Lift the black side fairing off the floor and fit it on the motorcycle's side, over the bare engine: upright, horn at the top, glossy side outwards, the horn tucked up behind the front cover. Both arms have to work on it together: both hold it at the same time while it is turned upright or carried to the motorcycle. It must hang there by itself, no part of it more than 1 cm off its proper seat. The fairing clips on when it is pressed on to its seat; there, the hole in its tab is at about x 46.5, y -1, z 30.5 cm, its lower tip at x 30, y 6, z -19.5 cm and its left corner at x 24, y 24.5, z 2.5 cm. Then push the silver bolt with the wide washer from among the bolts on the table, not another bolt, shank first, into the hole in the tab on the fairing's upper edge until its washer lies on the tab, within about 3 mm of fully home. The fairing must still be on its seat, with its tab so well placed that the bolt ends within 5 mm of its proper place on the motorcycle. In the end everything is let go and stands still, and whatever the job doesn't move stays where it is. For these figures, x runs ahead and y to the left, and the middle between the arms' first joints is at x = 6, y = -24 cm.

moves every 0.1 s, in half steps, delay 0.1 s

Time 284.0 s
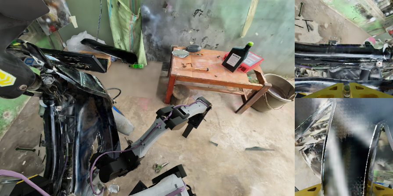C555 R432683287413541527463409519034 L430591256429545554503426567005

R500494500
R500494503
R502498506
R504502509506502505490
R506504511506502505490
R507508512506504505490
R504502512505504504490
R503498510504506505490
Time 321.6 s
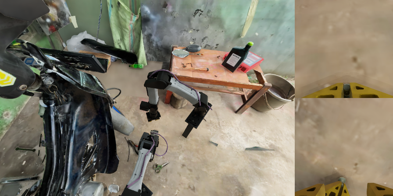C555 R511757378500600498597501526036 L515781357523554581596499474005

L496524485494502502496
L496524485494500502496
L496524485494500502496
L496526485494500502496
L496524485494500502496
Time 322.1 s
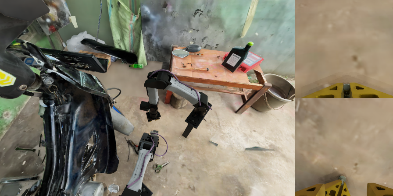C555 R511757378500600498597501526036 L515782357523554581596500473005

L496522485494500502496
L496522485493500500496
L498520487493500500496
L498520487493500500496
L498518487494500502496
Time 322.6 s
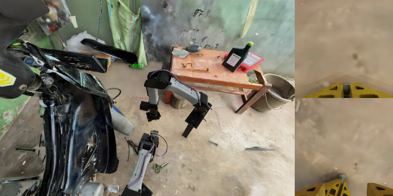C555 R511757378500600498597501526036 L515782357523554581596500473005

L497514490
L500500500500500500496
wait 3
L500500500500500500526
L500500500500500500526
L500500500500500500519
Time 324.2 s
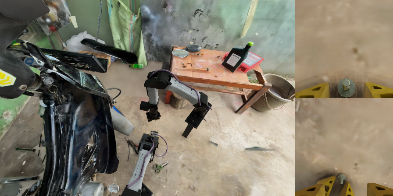C555 R511757378500600498597501526036 L514784355522555580596500473029

L496470488
L497438490506500498500
L497412492506500498500
L500390507512500496500
L506374521516500495500
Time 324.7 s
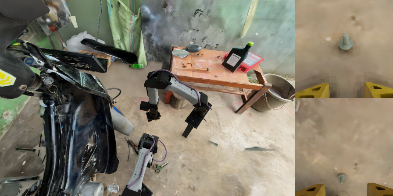C555 R511757378500600498597501526036 L511782344521561576596500473029

L509370521515502496500
L508378511510502497500
L512384503504504499500
L515390496498504501500
L518394494496506501500
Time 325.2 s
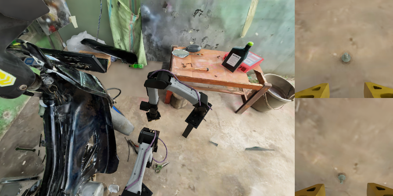C555 R511757378500600498597501526036 L510763341521561576596500474029

L523396490492506503500
L524404482490506503500
L521414474486506505500
R503504485500500500489 L515416471484506505488
R507508470500500500489 L513418470482504506488
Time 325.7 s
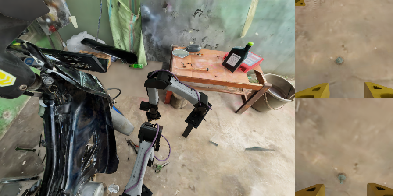C555 R511757378500600498597501526033 L513743336523566571595500470027

R511512462500502500494 L510420470482504506493
R511518452 L505420471482504506500
R512524450 L499422468481502505500
R516528455 L494428469481502505500
R525536456 L490426467485502504500
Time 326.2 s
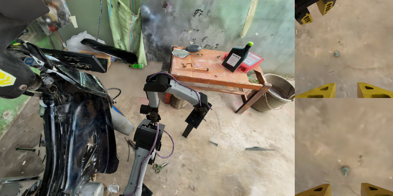C555 R510757371497600498596503527025 L513724331522573565595500468018

R533542457500504493500 L485428464488500501500
R534542459500504493500 L484432462490500500500
R533544460500504493500 L483428465492500499500
R528546464499504496500 L483422468493498498500
R526548465 L483424468495498496500
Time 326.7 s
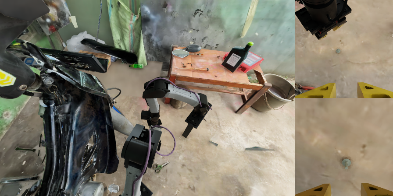C555 R512762364498600498596502527025 L511710327522574563595499469018

R523552467 L483424465492500496500
R520554467 L483428461490500497500
R520554470 L481432459490500497500
R521542479 L482432456490500497500
R523528487501502494500 L479436453488500497500
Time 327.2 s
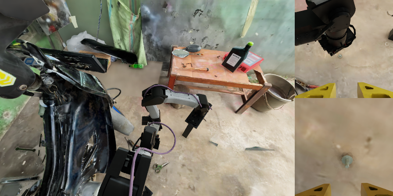C555 R513769359498600498596503526025 L508691324523571566595497470018

R522520496501502494500 L481440452486500498500
R520518497 L482436453489502498500
R522518496501502494500 L484432459492504496500
R525518496501502494500 L485426467496504495500
R524514495501500494500 L484420472504506495500
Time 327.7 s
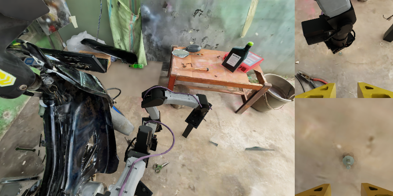C555 R514770358498600498597503525025 L504677318524571566596494472018

R516508498 L485416474508508494500
R506504498 L485416477510510493500
L484412479511512492500
L485408481512514493500
L488408481514514492500
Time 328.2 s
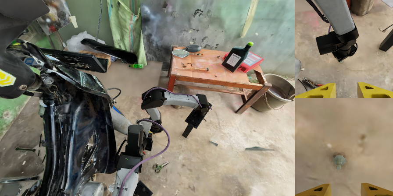C555 R516772358500600499597501525025 L498659316527564572595492471018

L490406477514516492500
L491406474516516491500
L491410474516516491500
L493408468517518492500
L495408464517518492500
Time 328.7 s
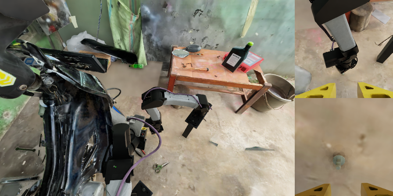C555 R516772358500600499597501525025 L493644314532555577594491467018

L497412462517520492500
L496414455516520495500
L494418449516522498500
L496422445516524501500
L508442454513522500500
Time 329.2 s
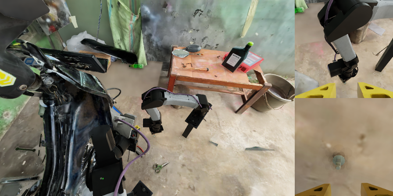C555 R516772358500600499597500525025 L486629309535546581593493464018

L515454456510524500500
L516464458507522500500
L508458461509518498500
L511458464510516500500
L515466466509516498500
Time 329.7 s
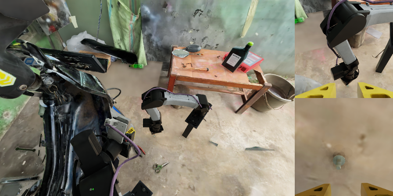C555 R516772358500600499597501525025 L483621304539542582591497458018

L517472469506516498500
L515474473506514498500
L516472475507514500500
L515472476509512498500
L515472476508512497500
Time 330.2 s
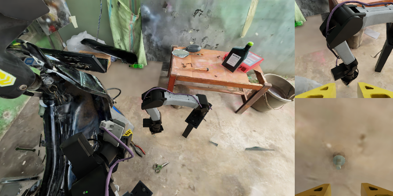C555 R516772358500600499597501525025 L481618301541541581589499455018

L517476479508510497500
L521480484505510496500
L522484486505510496500
L520482487505508496500
L519482488505508496500
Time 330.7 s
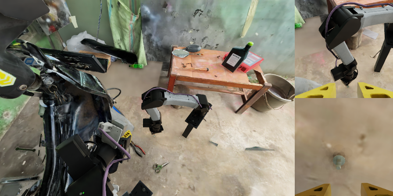C555 R516772358500600499597501525025 L481617299543540581589499454018

L519482488506506498500
L516484491504506499500
L511492494
L508494497
L503498498
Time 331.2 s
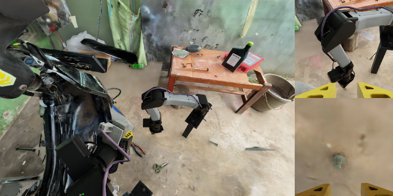C555 R516772358500600499597501525025 L483615298546539580587499451018

hold
hold
hold
hold
hold
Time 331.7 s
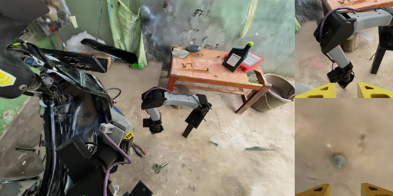C555 R516772358500600499597501525025 L483614298546538580587499451018

hold
R498510497500500500492
R495520494500500500492
R495520494
R498520494
R499516496
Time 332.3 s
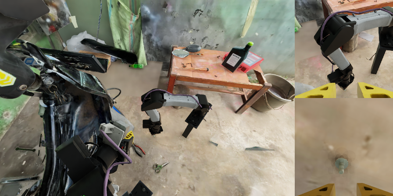C555 R515775357500600499596501526018 L483614298546538580587499451018

R498518497
R499516496
R499516496
R500516497
R500514497
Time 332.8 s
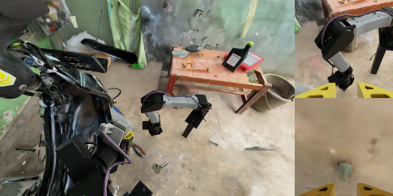C555 R515778356499600499596501526018 L483614298546538580587499451018

R502510499
R502504499
hold
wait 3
R501506502499502498495
R501512502499502498495
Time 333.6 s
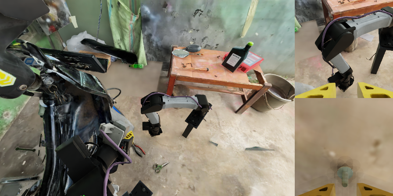C555 R515780356499600499597501526017 L483614298546538580587499451018

R503512500
R506514501
R506514501
R506516501
R506514501
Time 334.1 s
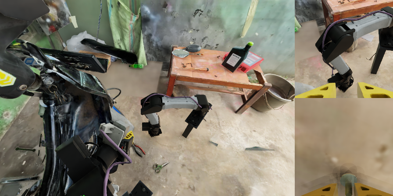C555 R514783356499600499597501525014 L483614298546538580587499451018

R508510501
R506508501
R506506501
R503504500
R506502501
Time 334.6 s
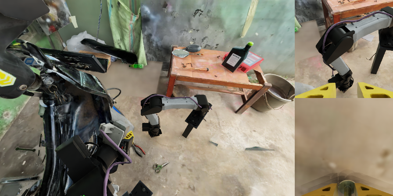C555 R514785356499600499597501525014 L483614298546538580587499451018

R506500501
R506500501
R506500501
R506500501
R506500501
R506500501
hold
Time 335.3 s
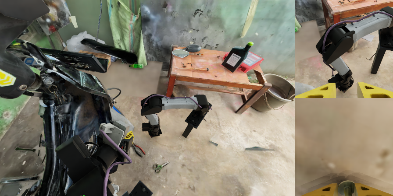C555 R514785356500600499597501525014 L483614298546538580587499451018

hold
R503500500500500500487
R504500499500500500487
R504500499500500500490
R500500500500500500490
R498500501500500500490
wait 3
R500496500
R500490500
R499480498
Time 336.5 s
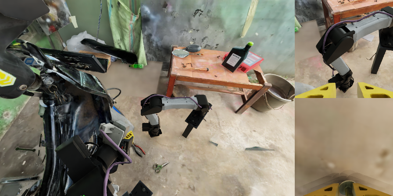C555 R515785356500600499597501525011 L483614298546538580587499451018

R494470499
R484472499
R467474500499500508491
R454478500498500511491
R453478498498500511491
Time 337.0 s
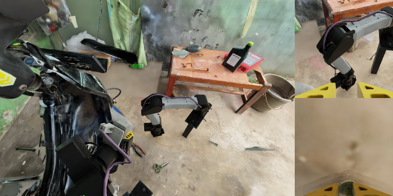C555 R520784356505600499597496525011 L483614298546538580587499451018

R453480498498498511491
R453480498498498511491
R460482497500500510491
R479490499
R494498499
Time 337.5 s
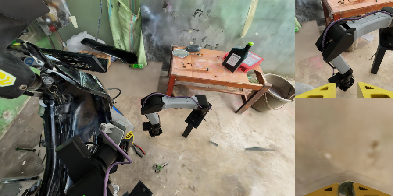C555 R515781355500600498597500525011 L483614298546538580587499451018

hold
hold
R504502502
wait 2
R500508500
R503514500
R506514501
R508518501
R514522502
R518524501
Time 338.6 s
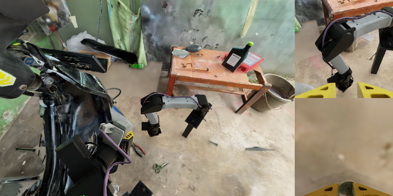C555 R512781355498600498597502525011 L483614298546538580587499451018

R524524502
R522522503
R521520501
R518520501
R518518501
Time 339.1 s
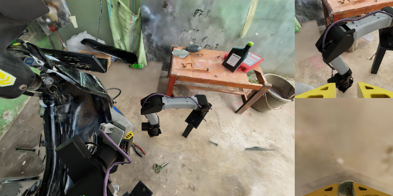C555 R512783355498600498597502525011 L483614298546538580587499451018

R520518503
R521518501
R522516503
R521516501
R521514501
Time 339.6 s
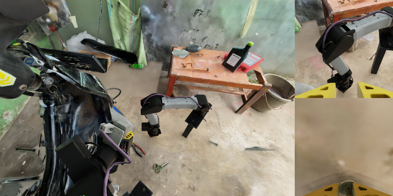C555 R512783355498600498597502525011 L483614298546538580587499451018

R518512501
R512506503
R507504502
R506504501
R506504501
R500500500
hold
R500498500
R500496500
R500494500
R500492500
R500490500
R500488500
R497486500
R493484500
R494484499
R493484500
R493484500501500502514
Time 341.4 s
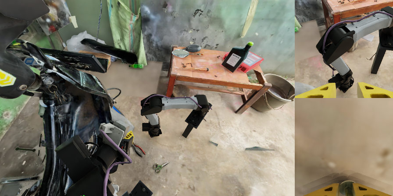C555 R514785355500600498597501525010 L483614298546538580587499451018

R490484500500500503508
R484484499500500503506
R484484499
R477486500
R479488499
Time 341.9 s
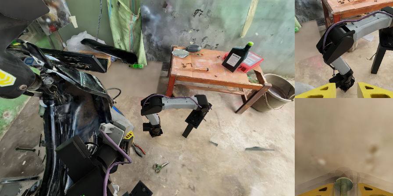C555 R516784355501600498597500525018 L483614298546538580587499451018

R489494498
R503496500
R508496501
R506496501
hold
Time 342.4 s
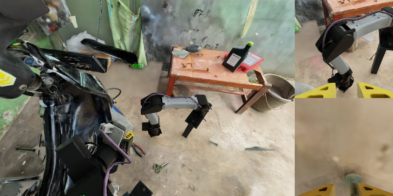C555 R514782355499600498597501525018 L483614298546538580587499451018

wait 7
R503502500
R506504501
R507508502
R506510501
R506514501
R508516501
R513518500
R514518499
R514518499
R517518499
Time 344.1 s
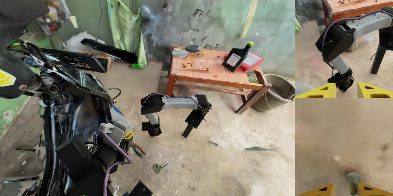C555 R513782355498600498597502525018 L483614298546538580587499451018

R518518501
R518518501
R520516500
R517512499
R510506500
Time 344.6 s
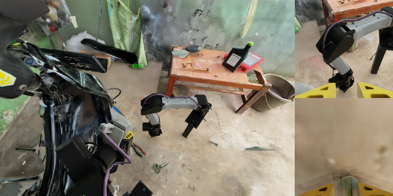C555 R515784355499600498597501525018 L483614298546538580587499451018

hold
hold
hold
hold
hold
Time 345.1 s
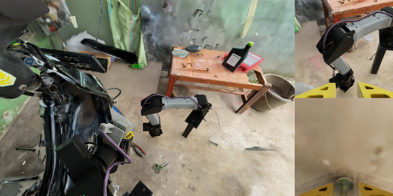C555 R515784355499600498597501525018 L483614298546538580587499451018

R500500500500500500482
R500500500500500500482
R500500500500500500495
hold
hold
